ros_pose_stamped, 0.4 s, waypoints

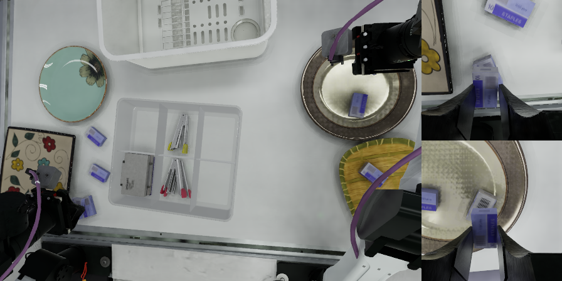R 474 -390 77, 10 33 -94, 99 5 12, 28. L 144 275 57, 36 -4 -93, -9 -100 1, 28. Camera 298 -197 707, 2 20 -98, 1 -98 -20
right_pose: {position: {x: 0.4740, y: -0.3899, z: 0.0770}, orientation: {x: -0.673, y: -0.719, z: -0.156, w: 0.075}}
right_gripper: {position: 0.0275}
left_pose: {position: {x: 0.1441, y: 0.2748, z: 0.0571}, orientation: {x: 0.982, y: -0.043, z: 0.186, w: 0.012}}
left_gripper: {position: 0.0275}

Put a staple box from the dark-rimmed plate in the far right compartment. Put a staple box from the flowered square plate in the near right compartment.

right_pose: {position: {x: 0.4315, y: -0.2925, z: 0.1284}, orientation: {x: -0.675, y: -0.717, z: -0.151, w: 0.087}}
right_gripper: {position: 0.0175}
left_pose: {position: {x: 0.1504, y: 0.2028, z: 0.1286}, orientation: {x: 0.958, y: -0.215, z: 0.184, w: 0.047}}
left_gripper: {position: 0.0174}
